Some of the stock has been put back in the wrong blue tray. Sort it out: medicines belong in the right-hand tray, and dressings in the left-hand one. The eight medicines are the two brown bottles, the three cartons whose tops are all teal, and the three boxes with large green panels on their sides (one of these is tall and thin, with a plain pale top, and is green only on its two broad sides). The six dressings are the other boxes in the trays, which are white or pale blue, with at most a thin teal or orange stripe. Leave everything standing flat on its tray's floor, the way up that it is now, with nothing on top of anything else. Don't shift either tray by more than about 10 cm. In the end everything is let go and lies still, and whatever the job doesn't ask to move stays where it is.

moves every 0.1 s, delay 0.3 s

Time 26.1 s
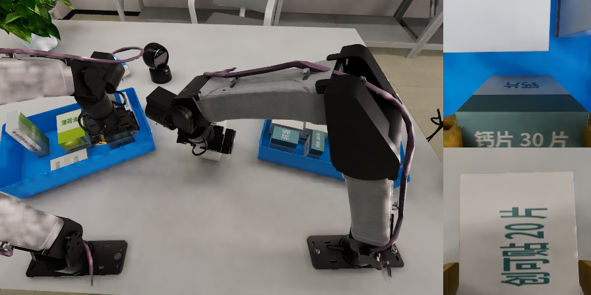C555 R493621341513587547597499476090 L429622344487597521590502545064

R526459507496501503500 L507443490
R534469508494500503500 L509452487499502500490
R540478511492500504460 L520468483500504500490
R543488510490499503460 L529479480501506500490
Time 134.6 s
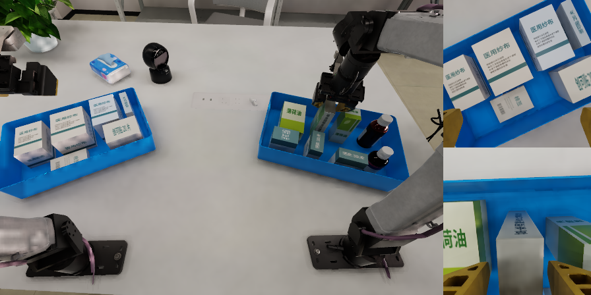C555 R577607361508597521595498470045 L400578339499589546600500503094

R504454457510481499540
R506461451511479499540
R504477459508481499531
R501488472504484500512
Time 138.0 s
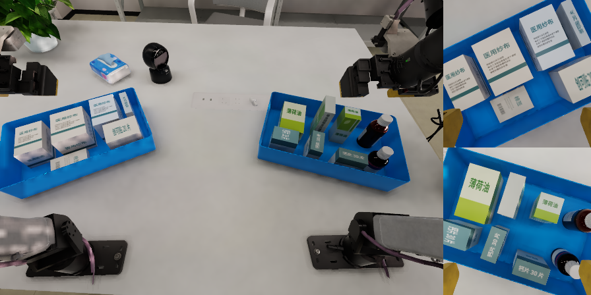C555 R579578340498590543600501503093 L400578339499589546600500503094

hold
hold
hold
hold
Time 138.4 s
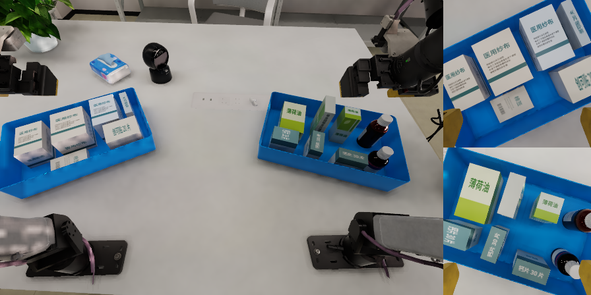C555 R580578340498590543600501503093 L400578339499589546600500503094

done
